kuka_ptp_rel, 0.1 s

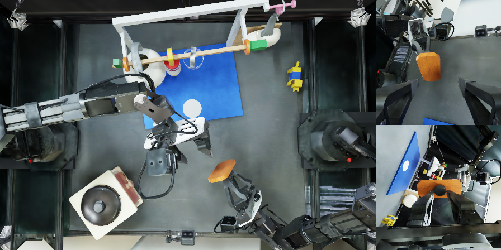R joints 49 18 31 -81 96 24, -91 -110 189, 77 64 -3, -27 37 89, 30. L joints 13 7 0 -50 64 114, -38 -26 257, -61 -48 -63, -22 86 -45, 61. Camera 3 -10 870, 6 1 -100, 0 -100 -1

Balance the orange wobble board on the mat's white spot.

R: PTP_REL {A1 -0.38, A2 0.03, A3 0.09, A4 -0.64, A5 -0.04, A6 -0.53}
R: GRIP(17.8)
L: PTP_REL {A1 0.16, A2 0.49, A3 -0.26, A4 -0.39, A5 0.32, A6 0.53}
L: GRIP(62.8)
